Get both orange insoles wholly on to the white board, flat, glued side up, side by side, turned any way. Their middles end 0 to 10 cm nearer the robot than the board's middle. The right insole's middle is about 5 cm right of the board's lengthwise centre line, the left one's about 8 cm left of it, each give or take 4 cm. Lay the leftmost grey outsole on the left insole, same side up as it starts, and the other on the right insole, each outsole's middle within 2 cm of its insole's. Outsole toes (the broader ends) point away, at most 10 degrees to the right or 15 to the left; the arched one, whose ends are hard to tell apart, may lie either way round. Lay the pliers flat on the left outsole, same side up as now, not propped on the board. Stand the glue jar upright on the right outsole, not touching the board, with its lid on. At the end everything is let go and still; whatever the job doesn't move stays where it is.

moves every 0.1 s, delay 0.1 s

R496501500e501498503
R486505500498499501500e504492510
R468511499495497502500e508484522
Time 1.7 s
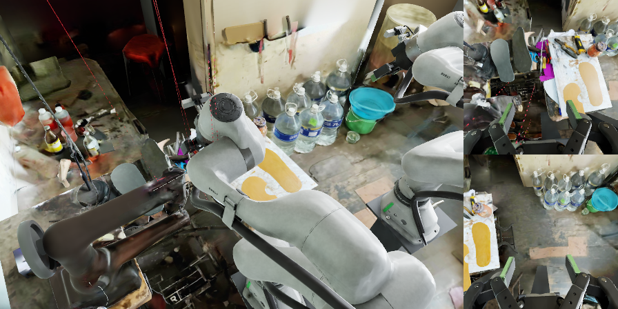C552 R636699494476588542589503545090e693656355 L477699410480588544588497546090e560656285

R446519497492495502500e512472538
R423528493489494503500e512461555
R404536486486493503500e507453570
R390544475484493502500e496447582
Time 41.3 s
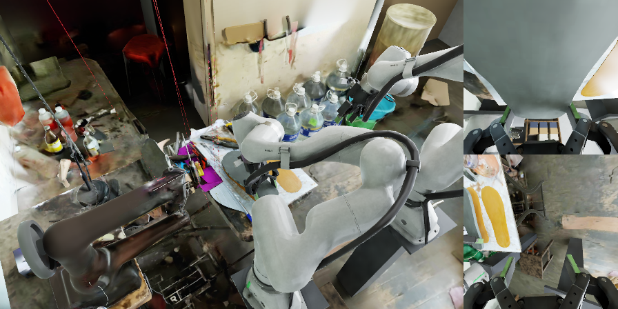C552 R612753486461591486581541543090e688631408 L534785418530587461577501563089e598684373

L492511509506498502490
L492510509506498502490
L492510509506498502490
L492512509506499502490
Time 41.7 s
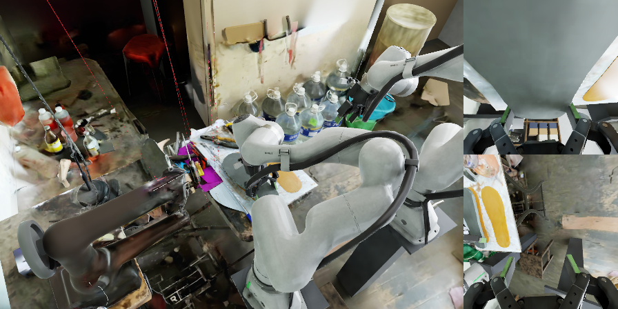C552 R612753486461591486581541543090e688631408 L534788418531587461577501564089e598684374

L491513508506499502490
L491510508505499502490
L490507509505499502490
L490505509505499502490
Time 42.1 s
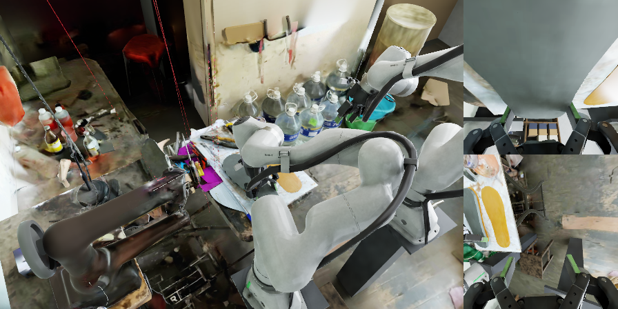C552 R612753486461591486581541543090e688631408 L534790418531587462577501564089e598685374

L490505509505499502490
L490505509505499502490
L490505509505499502490
L490505509505499502490
L491504507505499502490
L492503504503500502490
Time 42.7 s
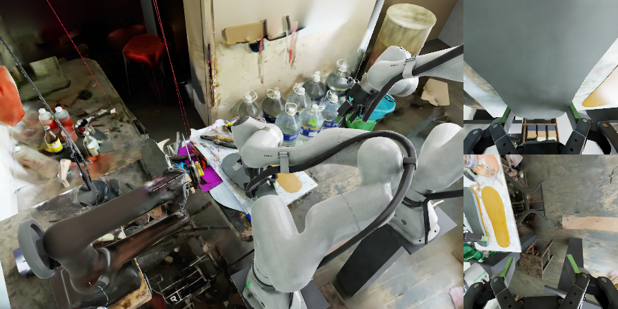C552 R612753486461591486581541543090e688631408 L534791420531588464576499565089e598685375

L494502500502501502490
L495501499501502502490
L496501499
L496501499
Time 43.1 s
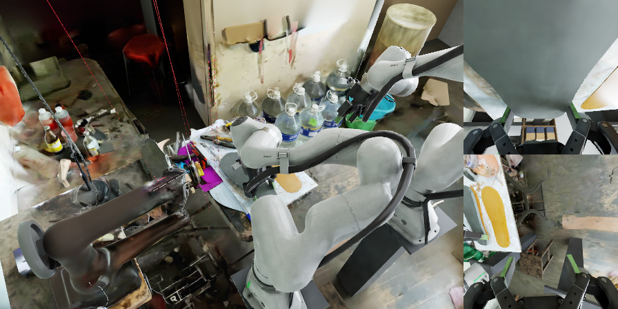C552 R612753486461591486581541543090e688631408 L533792421531588465575499566089e598686376

L496501499
L496501499
L497501499
L498500499
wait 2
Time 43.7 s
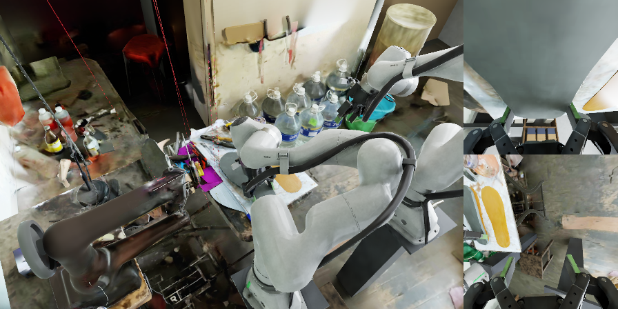C552 R612753486461591486581541543090e688631408 L532792421530589466576500565089e598687376

hold
L501499499
hold
hold
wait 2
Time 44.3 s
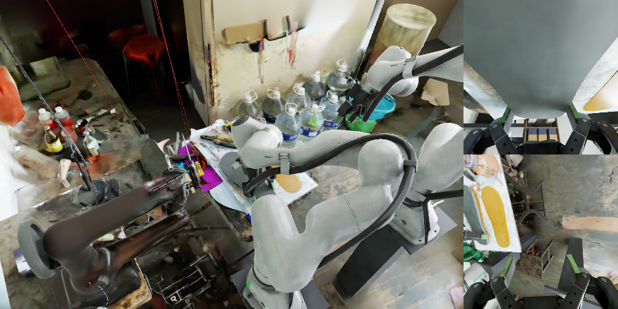C552 R612753486461591486581541543090e688631408 L532792420529589465577500564089e599687375

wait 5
L500500500
L500501501
L500502501
L500502502
L500502502500500499514
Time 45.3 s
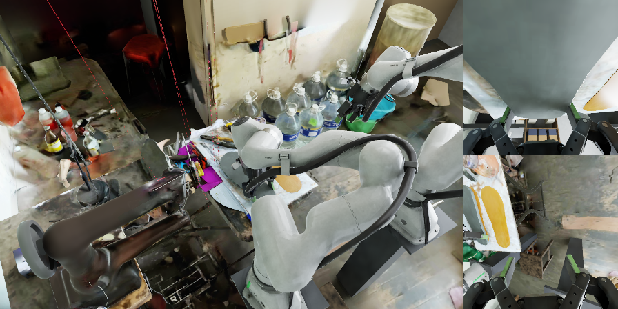C552 R612753486461591486581541543090e688631408 L532792420529589466577500564089e599688375

L500502502
L500502502
L500502501
L505499495
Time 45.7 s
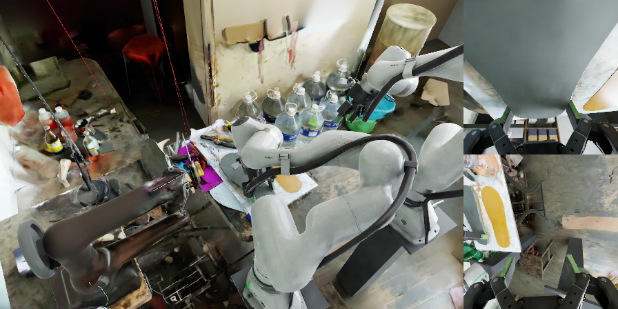C552 R612753486461591486581541543090e688631408 L532792421529589466577499564090e599688374

L510496488
L515491483
L518487480
L514466486500499501500
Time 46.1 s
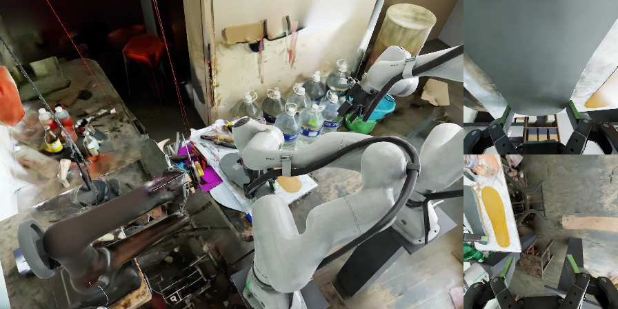C552 R612753486461591486581541543090e688631408 L533791418529589466577499564090e600687372

L509447493
L497448508500495503500
L487459521500492504500
L481473529500489505500
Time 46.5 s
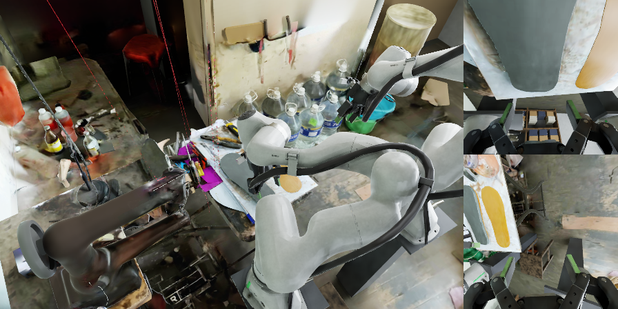C552 R612753486461591486581541543090e688631408 L535778418528591470577497564090e602684364

L477483535499488506495
L473487540499488507495
L470489544499488508495
L475493534498490507500
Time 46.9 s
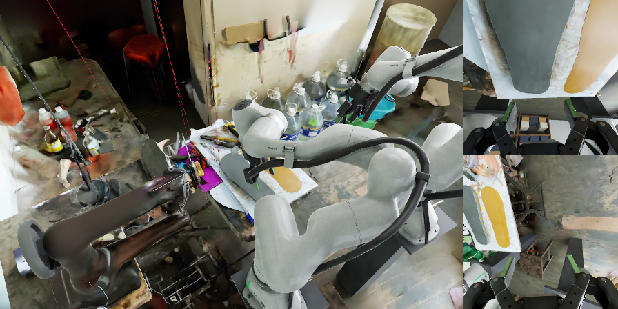C552 R612753486461591486581541543090e688631408 L531773428527593476571497571085e600683368

L475494535499490508500
L474494537500490508500
L472494542500489509500
L476496535500490508500
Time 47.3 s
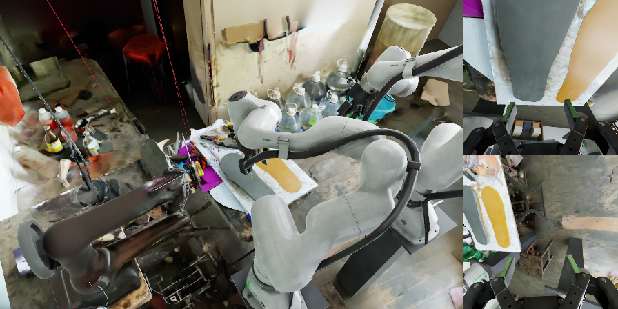C552 R612753486461591486581541543090e688631408 L525770438524595480565499576085e597683375

L475496538500490508494
L473497541501489509494
L470497546502488509495
L475499538501489508500
